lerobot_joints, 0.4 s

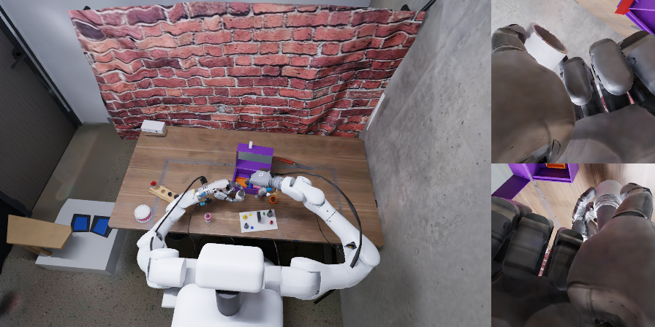R joints -28 -65 -30 -130 -18 12 42, 456 -50 258, 12 9 -99, -77 -62 -15, 57, tips -66 -131 235, -63 -198 236, -28 -144 134, -8 -148 132, 10 -153 129. L joints 34 35 43 -61 -17 -59 -28, 463 20 167, -37 -84 -39, 90 -43 8, 43, tips -70 140 220, -71 195 220, -32 146 134, -10 144 129, 6 152 117. Camera -191 -40 1440, 56 3 -83, 8 -100 2
{"right_j1.pos": -27.7, "right_j2.pos": -64.7, "right_j3.pos": -29.9, "right_j4.pos": -129.9, "right_j5.pos": -17.8, "right_j6.pos": 11.8, "right_j7.pos": 41.6, "right_grip.pos": 60, "right_thumb_x.pos": -66.5, "right_thumb_y.pos": -131.1, "right_thumb_z.pos": 235.3, "right_index_x.pos": -62.9, "right_index_y.pos": -198.1, "right_index_z.pos": 236.0, "right_middle_x.pos": -28.4, "right_middle_y.pos": -144.4, "right_middle_z.pos": 133.8, "right_ring_x.pos": -8.1, "right_ring_y.pos": -148.3, "right_ring_z.pos": 132.2, "right_little_x.pos": 10.3, "right_little_y.pos": -153.2, "right_little_z.pos": 129.4, "left_j1.pos": 33.7, "left_j2.pos": 34.7, "left_j3.pos": 42.8, "left_j4.pos": -61.4, "left_j5.pos": -17.4, "left_j6.pos": -58.7, "left_j7.pos": -27.8, "left_grip.pos": 45, "left_thumb_x.pos": -70.2, "left_thumb_y.pos": 140.2, "left_thumb_z.pos": 219.6, "left_index_x.pos": -71.2, "left_index_y.pos": 195.3, "left_index_z.pos": 220.3, "left_middle_x.pos": -32.4, "left_middle_y.pos": 145.7, "left_middle_z.pos": 134.5, "left_ring_x.pos": -10.2, "left_ring_y.pos": 143.9, "left_ring_z.pos": 129.2, "left_little_x.pos": 5.9, "left_little_y.pos": 151.6, "left_little_z.pos": 117.1}

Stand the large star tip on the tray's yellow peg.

{"right_j1.pos": -21.7, "right_j2.pos": -59.1, "right_j3.pos": -33.3, "right_j4.pos": -129.1, "right_j5.pos": -18.1, "right_j6.pos": 14.3, "right_j7.pos": 45.5, "right_grip.pos": 64, "right_thumb_x.pos": -66.4, "right_thumb_y.pos": -131.3, "right_thumb_z.pos": 235.3, "right_index_x.pos": -62.8, "right_index_y.pos": -197.9, "right_index_z.pos": 236.0, "right_middle_x.pos": -28.4, "right_middle_y.pos": -144.4, "right_middle_z.pos": 133.8, "right_ring_x.pos": -8.1, "right_ring_y.pos": -148.3, "right_ring_z.pos": 132.2, "right_little_x.pos": 10.3, "right_little_y.pos": -153.2, "right_little_z.pos": 129.4, "left_j1.pos": 33.7, "left_j2.pos": 34.7, "left_j3.pos": 42.8, "left_j4.pos": -61.4, "left_j5.pos": -17.4, "left_j6.pos": -58.7, "left_j7.pos": -27.8, "left_grip.pos": 0, "left_thumb_x.pos": -70.2, "left_thumb_y.pos": 140.1, "left_thumb_z.pos": 219.6, "left_index_x.pos": -71.1, "left_index_y.pos": 195.2, "left_index_z.pos": 220.3, "left_middle_x.pos": -32.4, "left_middle_y.pos": 145.7, "left_middle_z.pos": 134.4, "left_ring_x.pos": -10.2, "left_ring_y.pos": 143.9, "left_ring_z.pos": 129.2, "left_little_x.pos": 5.9, "left_little_y.pos": 151.6, "left_little_z.pos": 117.1}
